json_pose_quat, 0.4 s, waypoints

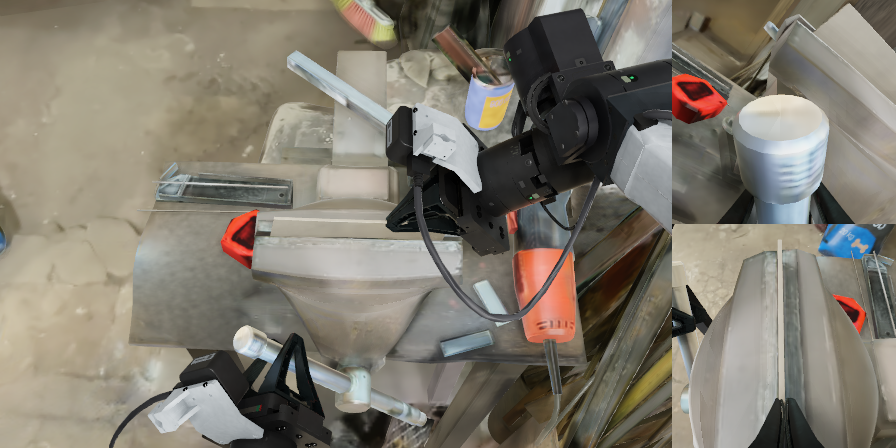R 337 -5 215, -11 76 -64, 99 13 -2, 2. L 225 88 131, 99 4 -10, 9 -76 64, 25. Camera 3 -2 716, 54 9 -84, 17 -98 0
{"right": {"position": [0.337, -0.005, 0.215], "rotation": [0.323, -0.599, -0.680, -0.273], "gripper": 0.002}, "left": {"position": [0.225, 0.088, 0.131], "rotation": [0.216, 0.690, 0.268, 0.636], "gripper": 0.025}}

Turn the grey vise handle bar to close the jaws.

{"right": {"gripper": 0.000}, "left": {"position": [0.238, 0.003, 0.162], "rotation": [-0.044, 0.740, -0.024, 0.671], "gripper": 0.000}}
